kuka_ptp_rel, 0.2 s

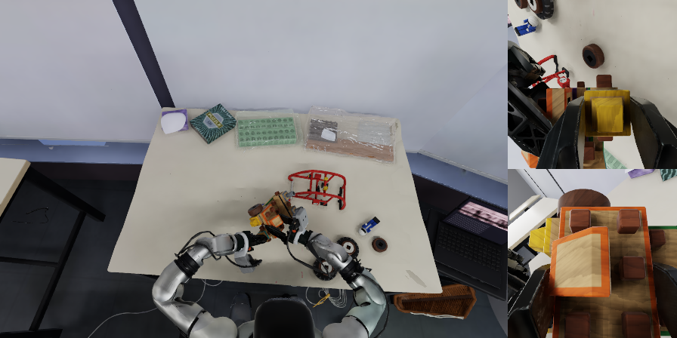R joints -51 -49 42 -5 93 20 9, 338 13 168, 48 87 -15, 71 -48 -51, 63. L joints -65 72 -50 -12 14 -36 -43, 281 47 148, 27 -67 -69, -5 71 -70, 30. Camera 71 60 1021, 48 2 -88, 4 -100 0

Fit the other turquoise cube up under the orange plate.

R: PTP_REL {A1 0.07, A2 0.01, A3 0.05, A4 0.00, A5 -0.27, A6 -0.14, A7 0.09}
R: GRIP(49.7)
L: PTP_REL {A1 -0.34, A2 -0.42, A3 -0.05, A4 -0.64, A5 -0.27, A6 1.00, A7 -0.60}
L: GRIP(17.2)
